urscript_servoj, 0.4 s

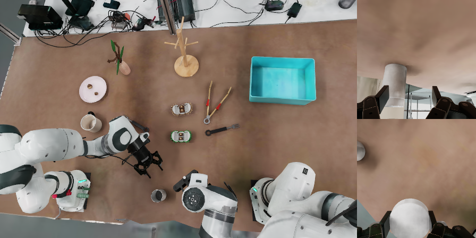R joints 64 -33 32 -163 23 131 36, -25 -194 167, 0 0 -100, 65 -76 -1, 60. L joints -62 15 -2 -140 -76 127 -33, 72 39 88, -64 -45 -63, 57 -82 0, 69. Camera 31 -244 1247, 27 15 -95, 4 -99 -14
servoj([1.1167, -0.5761, 0.5513, -2.8462, 0.4026, 2.2951, 0.6282]) # right
rq_move(81) # right
servoj([-1.0812, 0.2622, -0.0289, -2.4383, -1.3289, 2.2235, -0.5674]) # left
rq_move(55) # left

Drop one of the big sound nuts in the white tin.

rq_move(197) # right
servoj([-1.0894, 0.2921, 0.0145, -2.2901, -1.0633, 2.2601, -0.7488]) # left
rq_move(108) # left
